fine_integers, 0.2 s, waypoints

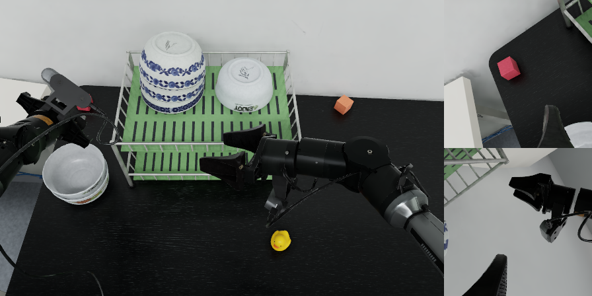R 296 -17 343, 24 94 -25, -78 34 53, 99. L 432 288 253, 74 -1 -67, -41 -80 -44, 41. Camera -12 -17 859, 52 0 -85, 1 -100 1
29551,-1667,34286,-7400,18987,12820,9930,43197,28821,25264,-25220,8546,-11194,4101

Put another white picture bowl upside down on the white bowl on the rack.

29553,-1667,34292,-7386,18972,12830,9995,41889,31216,24033,-26489,5615,-11558,4036
